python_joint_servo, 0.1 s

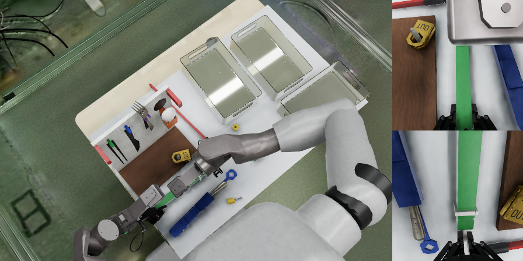R joints 32 42 -77 -105 -32 65 64, 280 -170 23, 7 -11 -99, 100 -5 7, 6. L joints -8 32 44 -91 12 15 -56, 289 29 19, -4 -64 -76, -100 5 1, 23. Camera 109 34 1206, 23 -20 -95, -64 -77 0
right.servo_j([0.552, 0.733, -1.336, -1.838, -0.554, 1.131, 1.124])
right.gripper.move(0.006)
left.servo_j([-0.142, 0.557, 0.762, -1.590, 0.203, 0.265, -0.975])
left.gripper.move(0.023)

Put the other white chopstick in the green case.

right.servo_j([0.557, 0.722, -1.342, -1.833, -0.557, 1.139, 1.130])
right.gripper.move(0.000)
left.gripper.move(0.000)
